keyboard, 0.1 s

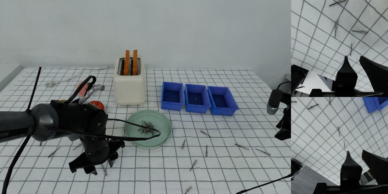R 436 400 291, -1 99 10, 62 -7 78, 37. L -119 465 204, -2 100 -3, 85 3 53, 38. Camera 513, 1 67 74, 100 -2 0

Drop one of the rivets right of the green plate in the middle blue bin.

R> d1 f11 s1 k1 q1
